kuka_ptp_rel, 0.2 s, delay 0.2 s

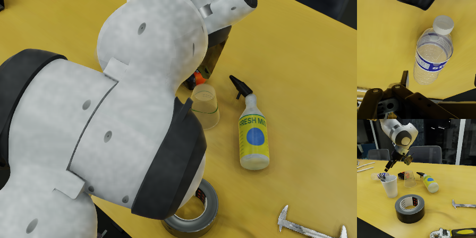R joints -4 27 27 -102 35 121 -113, 557 347 93, -25 61 -75, -92 -40 -1, 88. Camera 124 -171 796, 41 38 -83, 69 -73 0

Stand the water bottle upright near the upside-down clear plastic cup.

PTP_REL {A1 0.89, A2 0.24, A3 -0.13, A4 -0.06, A5 -0.33, A6 1.03, A7 0.97}
